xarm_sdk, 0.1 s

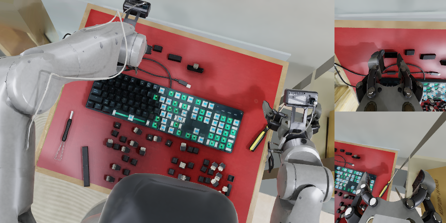R 460 -232 153, 80 15 -58, 18 -98 -1, 121. L 547 192 21, 34 0 -94, 0 -100 0, 31. Camera 182 7 1218, 17 5 -99, 26 -96 0
right.set_servo_cartesian([460.3, -232.2, 152.6, -179.3, -54.4, 9.7])
right.set_gripper_position(850)
left.set_servo_cartesian([547.0, 192.4, 21.0, -179.9, -19.8, -0.2])
left.set_gripper_position(219)

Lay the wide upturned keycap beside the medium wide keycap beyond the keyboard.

left.set_servo_cartesian([546.1, 190.7, 16.1, -179.9, -19.8, -0.3])
left.set_gripper_position(0)
